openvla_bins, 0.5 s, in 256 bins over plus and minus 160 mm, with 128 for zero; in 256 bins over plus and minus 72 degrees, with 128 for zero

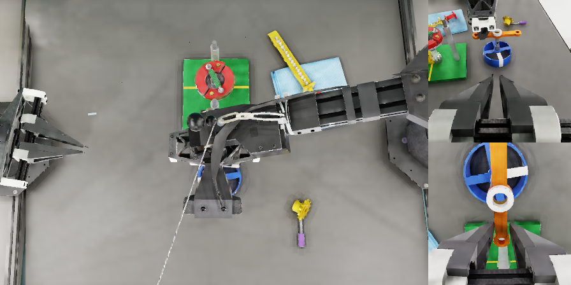R 3 22 708, 3 20 98, -100 0 3, 14. L -225 9 609, 93 19 31, -13 97 -20, 5. Camera 805, -3 -20 -98

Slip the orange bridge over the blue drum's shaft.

128 128 130 128 128 128 0 128 128 128 128 128 128 17
